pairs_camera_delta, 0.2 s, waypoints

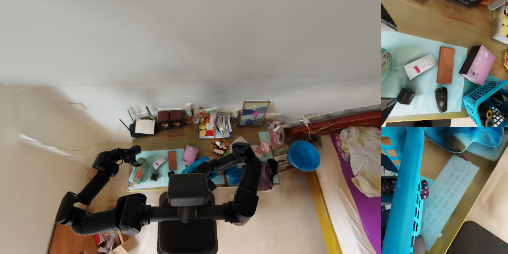R 127 348 1307, 28 18 94, -78 62 11, 37. L -339 209 1161, 48 25 84, 20 90 -38, 90. Camera 1396, 1 -39 -92

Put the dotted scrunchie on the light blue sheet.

R: position x=-2 y=+3 z=+2 rotation rx=+0.0 ry=+0.1 rz=+0.0 grip=-1 | L: grip=-1
